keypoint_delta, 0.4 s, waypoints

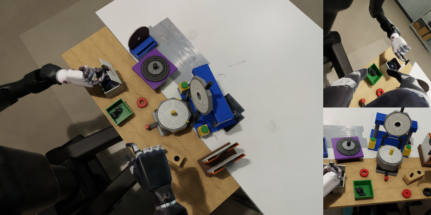R -103 612 50, -75 48 46, 12 -58 81, 28, tips -19 83 181, -20 130 191, -27 87 128, -44 92 126, -64 97 121. L -229 769 369, 81 1 59, 57 -26 -78, 0, tips -2 112 160, -3 141 166, 13 111 115, 30 104 112, 46 110 111. Camera 917, -1 96 27, 100 1 0

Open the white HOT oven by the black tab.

R500500500499504495501497505t500500500i500500500 L539489524500498501500499501t500500500i500500500
